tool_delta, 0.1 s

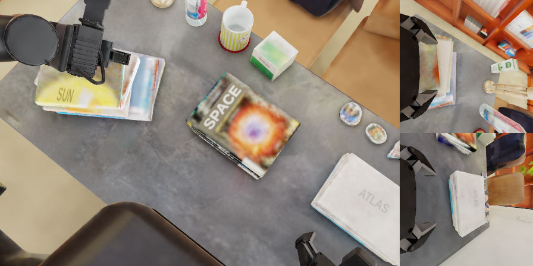R 288 830 -45, 50 73 47, 71 -3 -70, 107. L -237 775 403, -14 89 44, 96 24 -16, 107. Camera 907, 0 97 26, 100 0 0

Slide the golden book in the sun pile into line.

R500500500500500500500 L523481514494496496500
